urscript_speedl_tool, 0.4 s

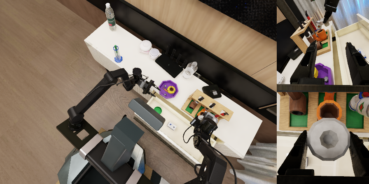R 389 870 118, 42 71 57, 81 0 -59, 56. L 123 847 285, 76 -12 -64, -53 45 -72, 46. Camera 1140, 0 94 33, 100 0 0

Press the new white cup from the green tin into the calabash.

speedl(in_tool([0.017, 0.000, 0.022, -0.01, -0.03, -0.02]), a=5) # right
rq_move(216) # right
speedl(in_tool([0.000, 0.000, 0.000, 0.00, 0.00, 0.00]), a=5) # left
rq_move(133) # left
